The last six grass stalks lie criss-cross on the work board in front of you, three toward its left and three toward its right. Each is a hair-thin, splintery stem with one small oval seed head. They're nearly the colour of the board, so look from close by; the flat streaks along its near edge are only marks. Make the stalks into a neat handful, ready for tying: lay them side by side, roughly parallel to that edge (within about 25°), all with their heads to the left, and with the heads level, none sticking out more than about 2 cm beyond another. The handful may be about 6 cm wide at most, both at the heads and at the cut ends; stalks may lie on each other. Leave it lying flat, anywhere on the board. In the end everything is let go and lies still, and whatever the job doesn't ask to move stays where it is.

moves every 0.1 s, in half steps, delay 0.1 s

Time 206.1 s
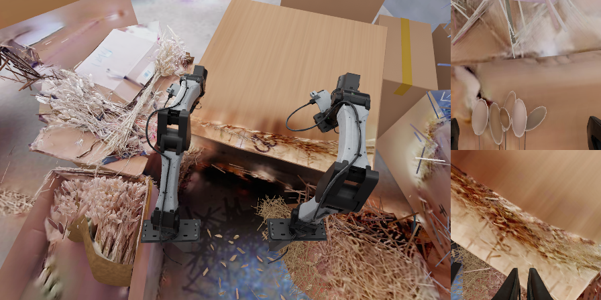C562 R591687380509593535589476540009 L455727429460588526541491591094

R507484486 L486508493495498508500
R507484486 L486508493495498508500
R507484486 L488508493495498508500
R507484486 L487508491493498508500
R507484486 L487508491493498508500
R505486486 L487508491493498508500
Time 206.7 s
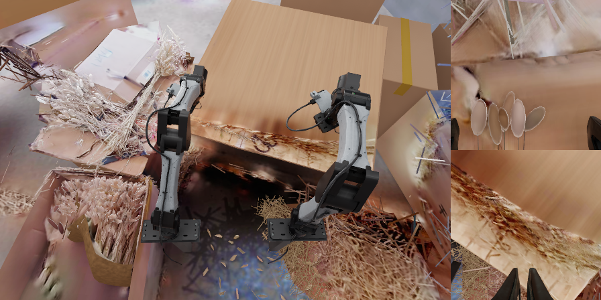C562 R592686380510593535588475540009 L455727429460588527541491591094

R503492490 L487508491493498508500
R500498494 L487508491493498508500
L489506491493498508500
L490504493496498506500
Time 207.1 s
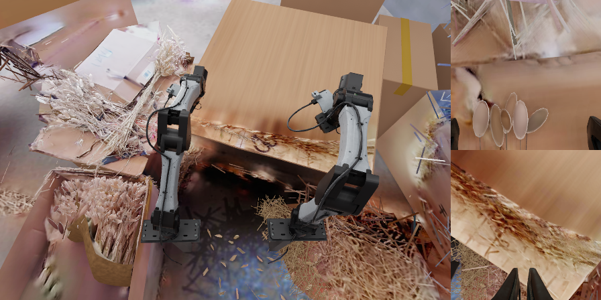C562 R592685379511593536588475539009 L454728429458587525540493591094

L494500496
L496498498
L496498498
hold
